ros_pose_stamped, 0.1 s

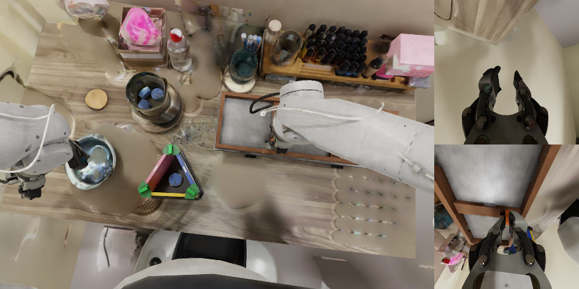R 396 -97 137, 0 0 -100, -97 -23 0, 7. L 164 464 201, -42 49 -77, -78 -62 3, 26. Camera 223 24 913, 17 3 -99, 18 -98 0
right_pose: {position: {x: 0.3964, y: -0.0971, z: 0.1374}, orientation: {x: -0.784, y: 0.621, z: 0.002, w: 0.000}}
right_gripper: {position: 0.0073}
left_pose: {position: {x: 0.1641, y: 0.4636, z: 0.2009}, orientation: {x: -0.845, y: 0.412, z: 0.313, w: 0.135}}
left_gripper: {position: 0.0261}

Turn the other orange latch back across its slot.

right_pose: {position: {x: 0.3965, y: -0.0991, z: 0.1384}, orientation: {x: -0.735, y: 0.678, z: 0.002, w: 0.000}}
right_gripper: {position: 0.0000}
left_pose: {position: {x: 0.1641, y: 0.4637, z: 0.2009}, orientation: {x: -0.845, y: 0.412, z: 0.313, w: 0.135}}
left_gripper: {position: 0.0269}
